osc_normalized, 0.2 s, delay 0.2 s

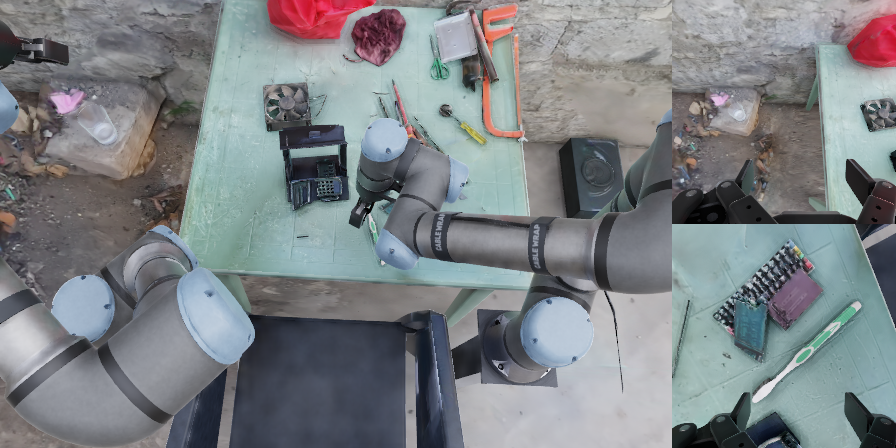R 292 -91 77, 2 2 -100, -89 46 0, 87. L 375 490 444, 51 1 -86, 2 -100 -1, 87. Camera -161 -26 1108, 37 1 -93, 5 -100 1

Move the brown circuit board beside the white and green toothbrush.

[-0.035, -0.047, 0.003, -0.014, 0.002, 0.381, -0.99, 0.000, 0.000, 0.000, 0.000, 0.000, 0.000, -0.99]
